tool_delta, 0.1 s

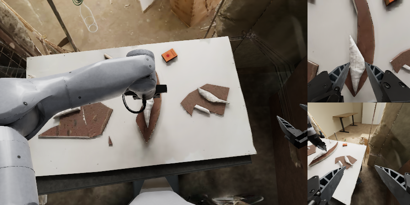R 396 625 126, -36 58 73, 90 2 43, 78. L -23 798 212, 3 100 -2, 100 -2 7, 41. Camera 847, 0 97 24, 100 0 0

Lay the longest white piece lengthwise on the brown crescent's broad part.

L488518498505502520459
